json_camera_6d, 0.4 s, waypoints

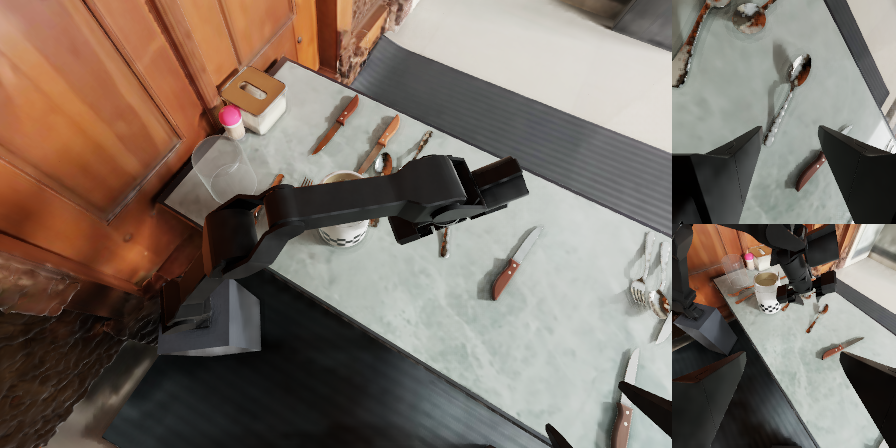R 249 184 328, -32 -41 86, 91 -38 16, 86. L 207 -20 637, 33 3 94, 88 -36 -30, 51. Camera 710, 0 -37 -93
{"right": {"position": [0.249, 0.184, 0.328], "rotation": [-0.259, -0.832, -0.490, 0.913, -0.377, 0.158], "gripper": 0.086}, "left": {"position": [0.207, -0.020, 0.637], "rotation": [-0.327, -0.934, 0.146, 0.885, -0.357, -0.300], "gripper": 0.051}}

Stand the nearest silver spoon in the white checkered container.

{"right": {"position": [0.249, 0.184, 0.328], "rotation": [-0.259, -0.833, -0.489, 0.913, -0.376, 0.159], "gripper": 0.086}, "left": {"position": [0.237, 0.025, 0.699], "rotation": [0.132, -0.988, -0.081, 0.977, 0.143, -0.160], "gripper": 0.050}}
